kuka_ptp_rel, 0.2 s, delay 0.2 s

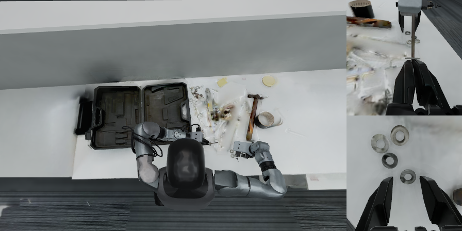R joints 10 -78 3 -6 2 7 61, 152 -318 14, 3 14 -99, 97 -23 0, 35. L joints -96 31 -127 -2 -76 -32 -8, 181 -119 81, -14 -93 -33, -99 14 1, 3. Camera -2 44 1022, 33 2 -94, 3 -100 -1

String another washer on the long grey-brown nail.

R: PTP_REL {A1 -0.04, A2 0.04, A3 0.08, A4 0.38, A5 -0.04, A6 -0.45, A7 0.12}
R: GRIP(32.3)
L: GRIP(0.0)
